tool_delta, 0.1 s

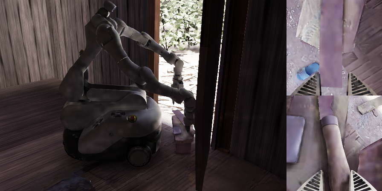R 341 870 1664, 19 88 43, 97 -22 4, 44. L 276 809 2050, 1 100 4, -98 2 -18, 47. Base. Camera 914, 0 34 94, 100 0 0

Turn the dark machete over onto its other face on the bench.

R496493500502500501499 L500500500500500500501
